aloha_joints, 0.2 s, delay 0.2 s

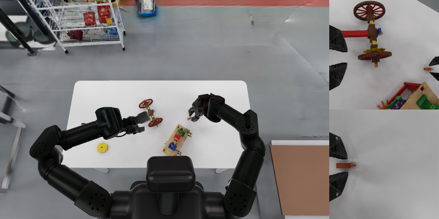R joints -82 -31 111 -66 157 -7 -56, 509 -150 18, -8 24 -97, -95 -33 0, 24. L joints -86 61 -90 -129 72 64 2, 410 148 153, 30 -30 -91, -91 -37 -18, 20. Camera 29 1 1346, 37 1 -93, 1 -100 -1
[-1.495, 1.067, -1.572, -2.248, 1.259, 1.111, 0.032, 0.22, -1.432, -0.535, 1.945, -1.154, 2.741, -0.129, -0.972, 0.26]

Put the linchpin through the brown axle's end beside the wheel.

[-1.495, 1.067, -1.572, -2.248, 1.259, 1.111, 0.032, 0.21, -1.428, -0.539, 1.946, -1.159, 2.744, -0.128, -0.958, 0.00]
